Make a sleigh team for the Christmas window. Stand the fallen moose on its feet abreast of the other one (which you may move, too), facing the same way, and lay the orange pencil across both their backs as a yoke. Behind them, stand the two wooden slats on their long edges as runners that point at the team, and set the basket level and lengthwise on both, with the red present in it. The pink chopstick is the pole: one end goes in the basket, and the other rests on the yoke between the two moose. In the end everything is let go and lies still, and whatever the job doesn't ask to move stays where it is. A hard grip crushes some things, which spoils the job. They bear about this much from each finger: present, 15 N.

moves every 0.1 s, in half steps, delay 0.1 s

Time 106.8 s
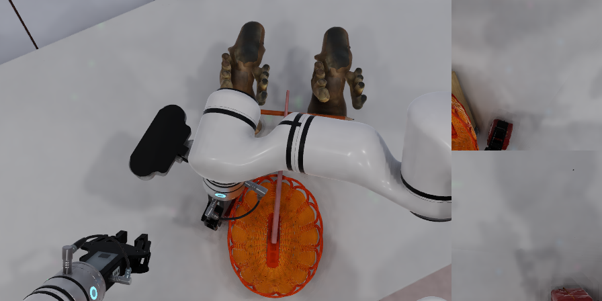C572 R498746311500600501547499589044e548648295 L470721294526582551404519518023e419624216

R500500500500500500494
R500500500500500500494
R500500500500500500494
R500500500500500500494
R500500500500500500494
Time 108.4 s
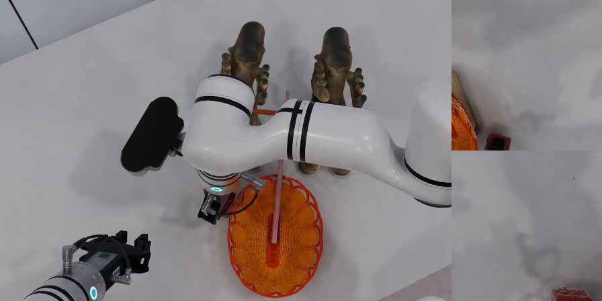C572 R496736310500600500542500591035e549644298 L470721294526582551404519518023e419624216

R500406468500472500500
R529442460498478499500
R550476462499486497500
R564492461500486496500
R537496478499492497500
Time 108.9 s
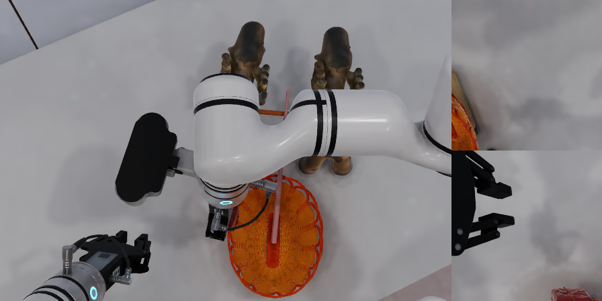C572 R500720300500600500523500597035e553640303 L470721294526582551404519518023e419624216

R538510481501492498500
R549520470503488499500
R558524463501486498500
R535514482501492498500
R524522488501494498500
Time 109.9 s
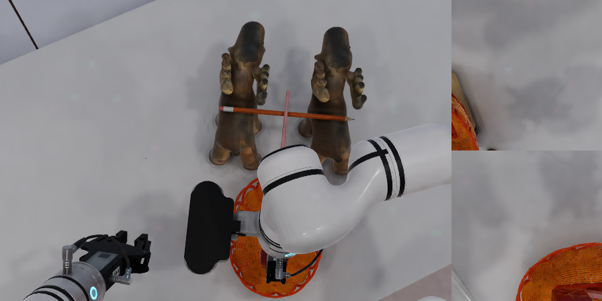C572 R516730290502600501507498600035e565650304 L470721294526582551404519518023e419624216

R500518500
R501516498
R501514498
R501514498
R500514500
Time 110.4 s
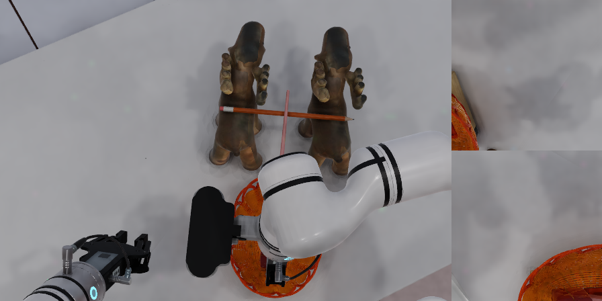C572 R516734289502600501507498600035e566651303 L470721294526582551404519518023e419624216

R500514500
R500508500500500500514
R501502498500500500511
R501500498500500500506
hold
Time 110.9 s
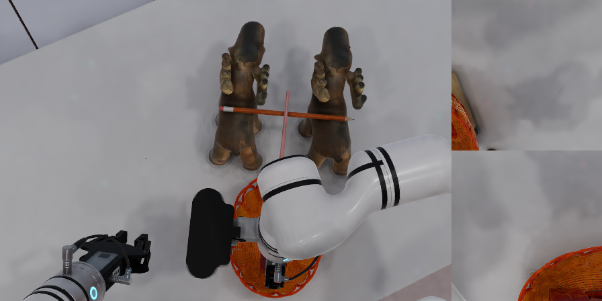C572 R516736289502600501507498600046e566652303 L470721294526582551404519518023e419624216

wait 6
R500480500
R500460500
R496436505
R500420506
R498408506
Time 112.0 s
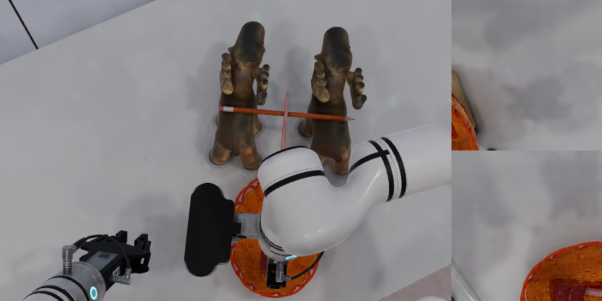C572 R516726289502600501507499600046e565648304 L470721294526582551404519518023e419624216

R500402506
R477420523502498501517
R457440541502498501517
R455474542502500501510
R463500532
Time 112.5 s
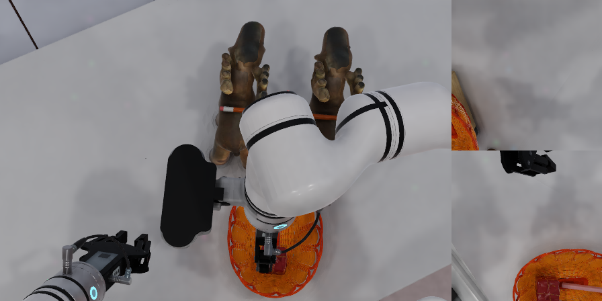C572 R509707295502600501506499600062e558638308 L470721294526582551404519518023e419624216

R470508525
R473508517
R479506513
R486502507
R489502506e495506496
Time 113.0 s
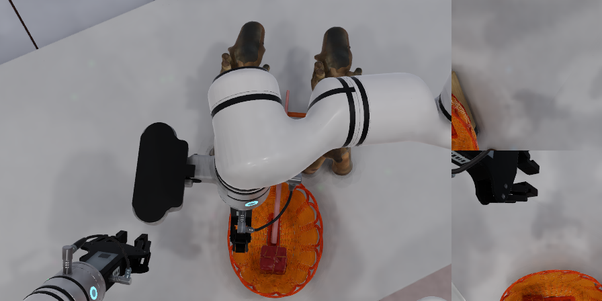C572 R504709299502600502506498600062e554635307 L470721294526582551404519518023e419624216

R488502508e496506494
R488502508
R488500508
R484500507500500504500
R486502507
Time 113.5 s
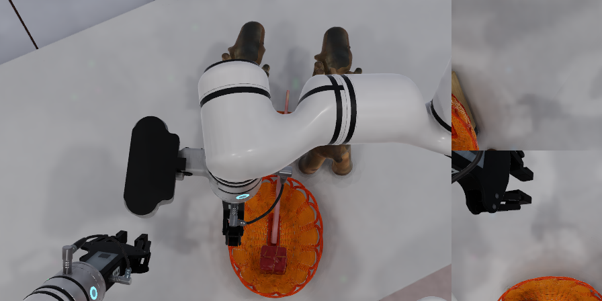C572 R502710301502600502506498600062e553636306 L470721294526582551404519518023e419624216

R491500505
R495498502
R496498500
R496498498
R496498498
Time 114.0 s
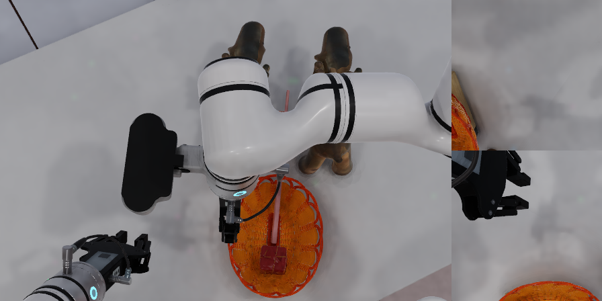C572 R501710302501600502506498600062e553636306 L470721294526582551404519518023e419624216

R496498498
hold
hold
hold
hold
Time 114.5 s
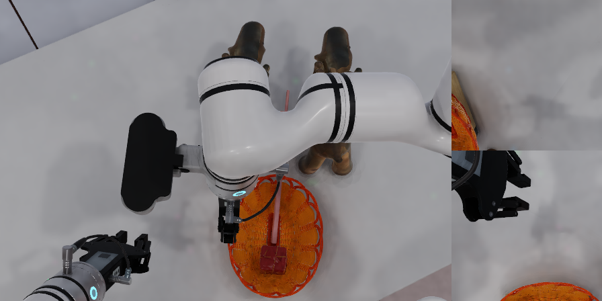C572 R501710302501600502506498600062e553636306 L470721294526582551404519518023e419624216

hold
hold
hold
hold
hold
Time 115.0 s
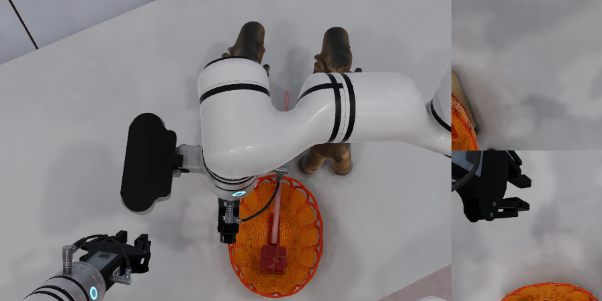C572 R501710302500600502506498600062e553636306 L470721294526582551404519518023e419624216

done
